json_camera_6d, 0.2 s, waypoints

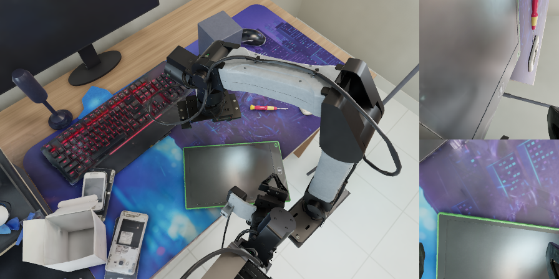R -4 -49 742, -4 34 94, 98 -19 11, 98. L 155 136 758, 26 -55 80, 16 -79 -59, 95. Camera 766, 0 -44 -90
{"right": {"position": [-0.004, -0.049, 0.742], "rotation": [-0.213, -0.921, 0.327, 0.976, -0.185, 0.113], "gripper": 0.098}, "left": {"position": [0.155, 0.136, 0.758], "rotation": [-0.952, -0.284, 0.112, 0.165, -0.787, -0.595], "gripper": 0.095}}

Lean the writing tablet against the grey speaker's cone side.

{"right": {"position": [0.025, -0.082, 0.720], "rotation": [-0.242, -0.936, 0.255, 0.969, -0.218, 0.118], "gripper": 0.098}, "left": {"position": [0.136, 0.147, 0.762], "rotation": [-0.972, -0.224, 0.063, 0.141, -0.782, -0.608], "gripper": 0.096}}
